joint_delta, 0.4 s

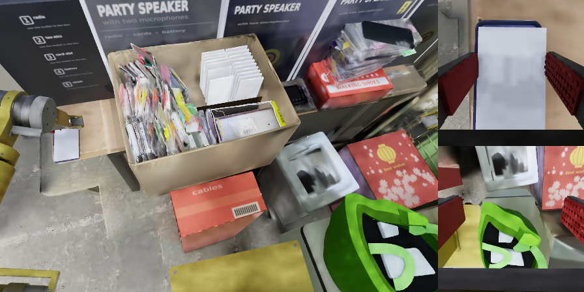R joints -58 84 -109 117 25 -143 -148, 411 -428 248, 1 -1 -100, 3 -100 1, 83. L joints -122 -82 111 -57 -10 63 -19, 677 484 25, 41 3 -91, 6 -100 0, 63. Camera 223 185 749, 40 -18 -90, -20 -97 11

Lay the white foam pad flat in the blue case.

L493499500515497492503498
